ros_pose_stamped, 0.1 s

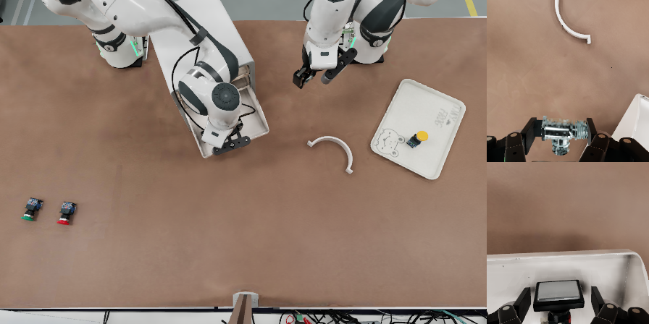R 433 -78 94, -14 -13 -98, 38 -92 7, 73. L 303 209 246, -4 -3 -100, 72 -70 -1, 61. Camera 867 25 1045, -33 -2 -94, 0 100 -3
right_pose: {position: {x: 0.4325, y: -0.0779, z: 0.0941}, orientation: {x: 0.977, y: 0.192, z: -0.082, w: 0.049}}
right_gripper: {position: 0.0732}
left_pose: {position: {x: 0.3030, y: 0.2086, z: 0.2463}, orientation: {x: 0.921, y: 0.390, z: -0.025, w: 0.003}}
left_gripper: {position: 0.0610}

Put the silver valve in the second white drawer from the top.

right_pose: {position: {x: 0.4332, y: -0.0765, z: 0.0991}, orientation: {x: 0.977, y: 0.193, z: -0.079, w: 0.045}}
right_gripper: {position: 0.0744}
left_pose: {position: {x: 0.3031, y: 0.2087, z: 0.2464}, orientation: {x: 0.921, y: 0.390, z: -0.026, w: 0.003}}
left_gripper: {position: 0.0204}
